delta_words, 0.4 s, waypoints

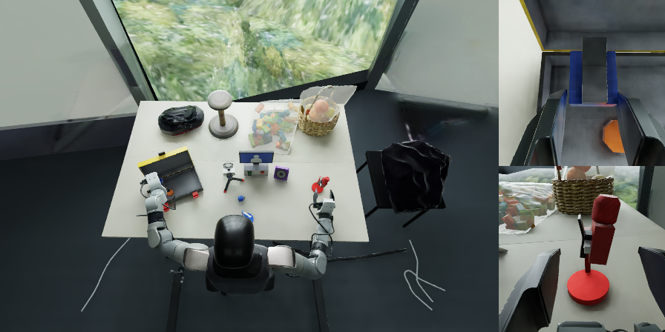R 329 1108 466, 11 0 99, 99 2 -11, 59. L -427 1131 507, -29 70 65, 92 1 40, 34. Camera 1193, 0 88 47, 100 0 0

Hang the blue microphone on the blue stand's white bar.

R left 101 up 25 near 2 ccw 6 tipleft 3 close 8 L right 102 up 24 near 10 tipaway 19 cw 17 tipleft 1 close 34
